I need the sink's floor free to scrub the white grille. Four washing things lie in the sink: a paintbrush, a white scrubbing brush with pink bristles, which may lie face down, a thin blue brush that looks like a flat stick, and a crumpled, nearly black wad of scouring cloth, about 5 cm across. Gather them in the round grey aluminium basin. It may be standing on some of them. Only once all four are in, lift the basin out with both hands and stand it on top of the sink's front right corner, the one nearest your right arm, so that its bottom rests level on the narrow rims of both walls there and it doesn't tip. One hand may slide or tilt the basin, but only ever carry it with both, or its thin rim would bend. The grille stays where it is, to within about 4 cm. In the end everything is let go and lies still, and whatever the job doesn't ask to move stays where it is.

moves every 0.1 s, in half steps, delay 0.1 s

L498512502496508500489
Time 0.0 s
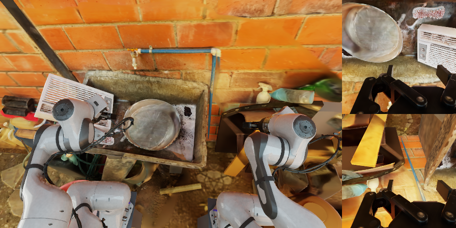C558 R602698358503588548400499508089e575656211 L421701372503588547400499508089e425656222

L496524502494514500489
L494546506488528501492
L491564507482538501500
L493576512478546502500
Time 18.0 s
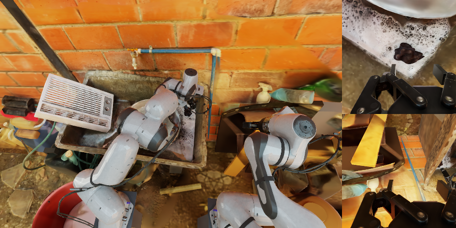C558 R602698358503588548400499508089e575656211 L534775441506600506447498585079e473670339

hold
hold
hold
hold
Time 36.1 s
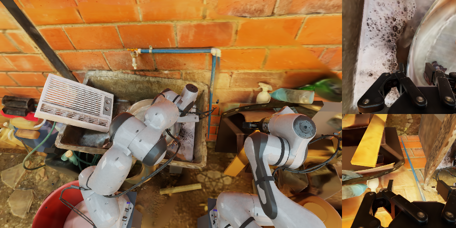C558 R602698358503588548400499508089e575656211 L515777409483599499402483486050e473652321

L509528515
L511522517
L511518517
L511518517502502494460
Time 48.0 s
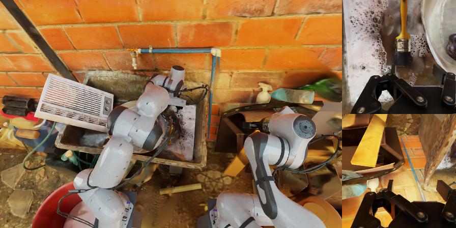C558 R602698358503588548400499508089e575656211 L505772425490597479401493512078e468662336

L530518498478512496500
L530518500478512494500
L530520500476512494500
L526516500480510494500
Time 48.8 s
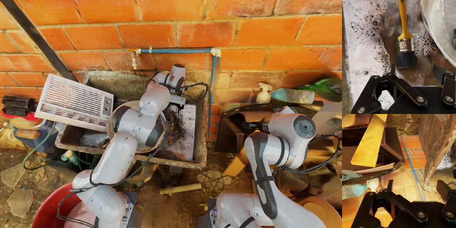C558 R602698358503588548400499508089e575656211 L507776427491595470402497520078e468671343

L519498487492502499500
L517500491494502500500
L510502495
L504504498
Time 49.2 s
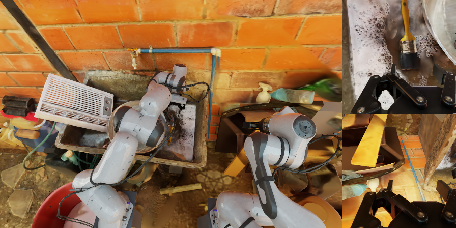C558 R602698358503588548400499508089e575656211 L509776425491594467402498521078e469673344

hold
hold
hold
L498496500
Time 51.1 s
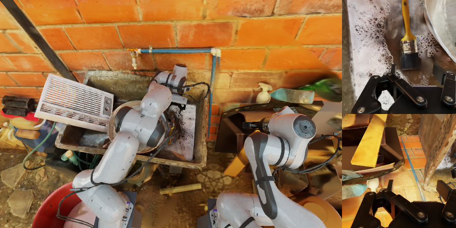C558 R602698358503588548400499508089e575656211 L509776425490594467402497522078e470674344

L495556490
L495572490506500498500
L497574492508500497500
L499568492508500497500
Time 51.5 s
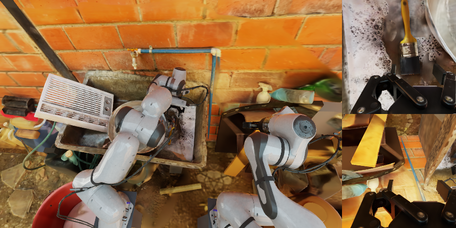C558 R602698358503588548400499508089e575656211 L507784422490594467402497522078e470674344

L500558494506500496500
L502548498
L504538502
L506532506506500498500
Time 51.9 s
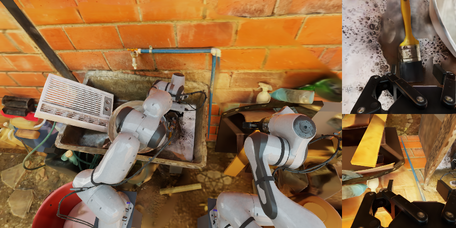C558 R602698358503588548400499508089e575656211 L506790420490594467402498521078e471674343

L508532507506500498500
L510532507506500498500
L509530509506500498500
L509528511
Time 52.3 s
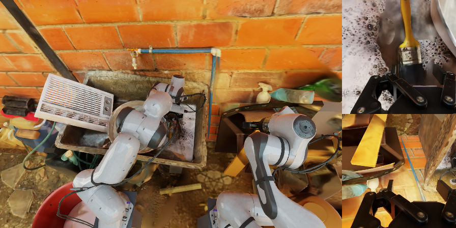C558 R602698358503588548400499508089e575656211 L506793418490594467402497521078e471674343

L509528511504500496500
L511528513504500496500
L511526513506500496500
L511524515506502496500
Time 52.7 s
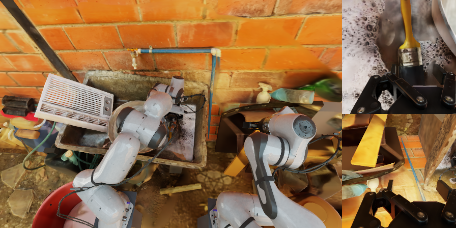C558 R602698358503588548400499508089e575656211 L506794418490594467402497521078e471674343

L511522515506502496500
L511520515504500498460
L513520515504500498460
L513520515504500498460
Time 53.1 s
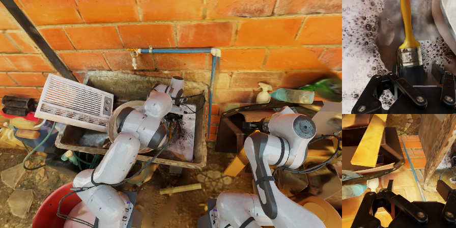C558 R602698358503588548400499508089e575656211 L506794418490594467402497522063e471674343

L511518513504500498460
L501520514504500500460
L491524515504500502460
L483526515504500502469
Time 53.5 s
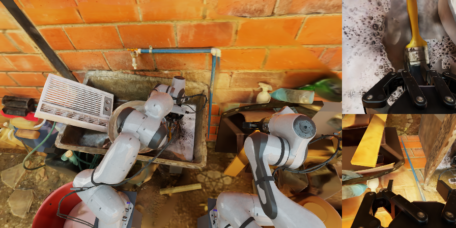C558 R602698358503588548400499508089e575656211 L510793418493594468402500522021e472674342

L479528514504500504479
L477528512504500504489
L477528512
L477528510
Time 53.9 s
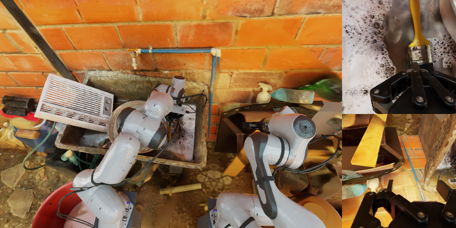C558 R602698358503588548400499508089e575656211 L510793418493595468402500522000e472674343

L477526510
L477520512502500504540
L479514514502500504540
L481508519502500504540
L488500519502502504540
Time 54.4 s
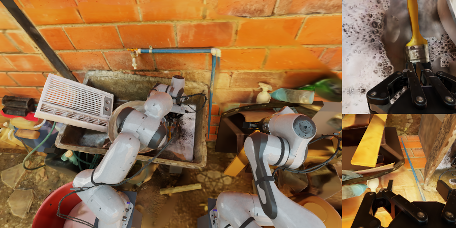C558 R602698358503588548400499508089e575656211 L508793419493595468402500521024e471674343

L492498519502502504540
L494496520502502504540
L494496520502502504534
L493498517502502504525
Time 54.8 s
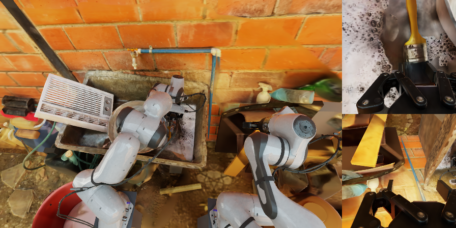C558 R602698358503588548400499508089e575656211 L508793420494595469402500520063e471674343

L493498515502502506515
L491500513502502506505
L491500511
L493500508
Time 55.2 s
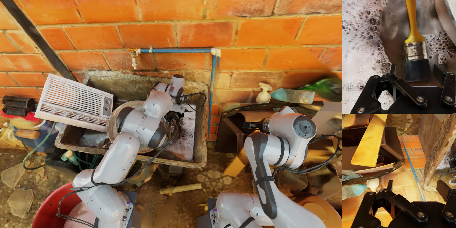C558 R602698358503588548400499508089e575656211 L508793422493595470402499521078e471674343

L496500502
hold
hold
hold
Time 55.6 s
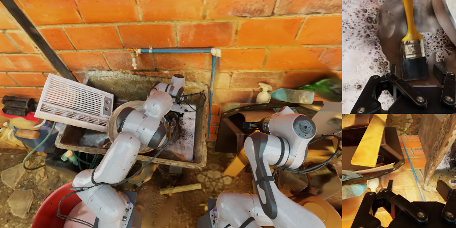C558 R602698358503588548400499508089e575656211 L507793422491595470403498522078e471675344

hold
hold
hold
hold
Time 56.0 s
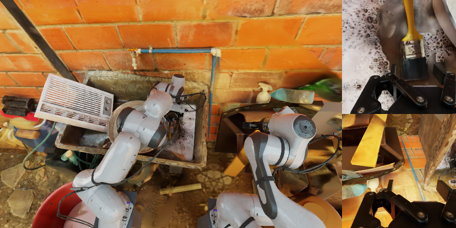C558 R602698358503588548400499508089e575656211 L507793422491595470402497521078e471675344

L502500502504500498500
L501500508508498497500
L501502514517498493500
L500504520523496492500
L499510512523496492500
L496512502519496493500
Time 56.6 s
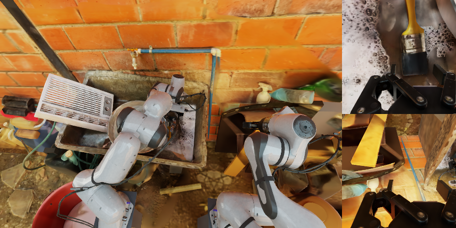C558 R602698358503588548400499508089e575656211 L508794426493597476402498520078e471675344

L496508494512496495500
L497508490508496495500
L497508490506498494500
L499508490506498494500
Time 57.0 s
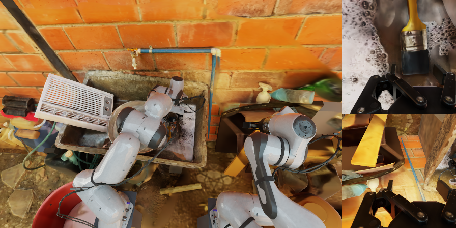C558 R602698358503588548400499508089e575656211 L507797426493598479402498520078e471674343

L501508490504498494500
L501508490504498494500
L503508492504498494500
L505506492504498494500
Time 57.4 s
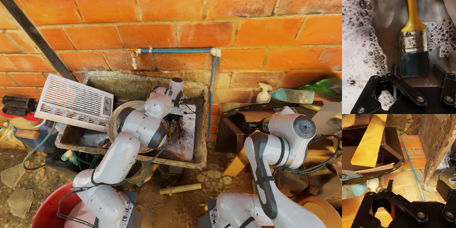C558 R602698358503588548400499508089e575656211 L507798426493598480402497519078e472674343

L504504494504498494500
L504504494504498494500
L504502494504498494460
L504502494504498494460
